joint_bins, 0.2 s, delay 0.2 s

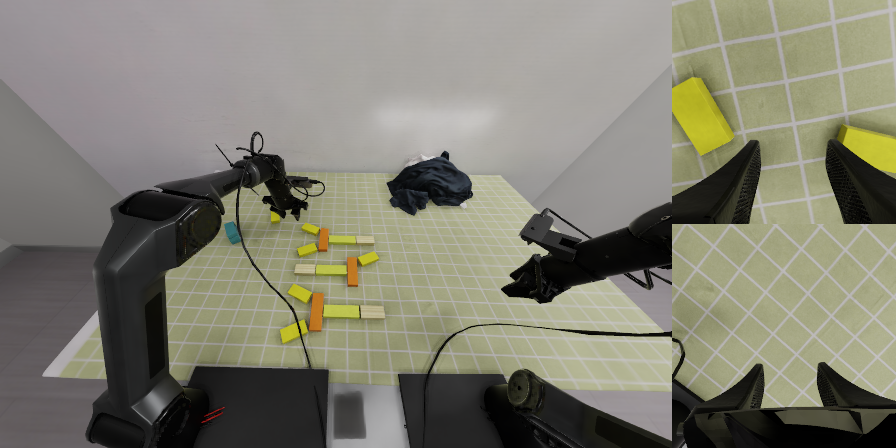R joints -34 72 -46 17 65 -81, 200 -368 116, 18 16 -97, 64 -77 -1, 45. L joints -12 127 -105 -3 58 0, 485 176 49, 20 -5 -98, -23 -97 0, 44. Camera 16 28 504, 68 -1 -73, -1 -100 1

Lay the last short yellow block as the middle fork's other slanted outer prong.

128 128 128 128 128 128 117 131 130 125 130 128 119 115
